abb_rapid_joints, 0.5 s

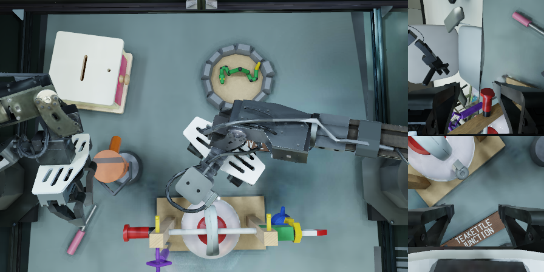R joints -12 13 2 19 70 -69, 28 -31 144, -28 15 -95, 61 79 -5, 61. L joints 25 -11 26 -46 96 -155, -50 197 246, -77 -2 -64, 64 2 -77, 41. Camera 2 -8 858, 12 0 -99, -1 -100 0
T_ROB_R: MoveAbsJ [-12.4,13.1,1.7,18.7,69.7,-68.9], vmax, fine, tool0;
T_ROB_R: g_MoveTo 60.8;
T_ROB_L: MoveAbsJ [24.6,-10.6,26.0,-45.7,96.4,-154.6], vmax, fine, tool0;
T_ROB_L: g_MoveTo 41.5;

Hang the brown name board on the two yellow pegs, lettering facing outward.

T_ROB_R: MoveAbsJ [-15.2,9.0,13.8,14.8,56.3,-51.2], vmax, fine, tool0;
T_ROB_R: g_MoveTo 62.0;
T_ROB_L: MoveAbsJ [24.8,-10.7,26.7,-45.2,96.2,-154.0], vmax, fine, tool0;
T_ROB_L: g_MoveTo 41.7;
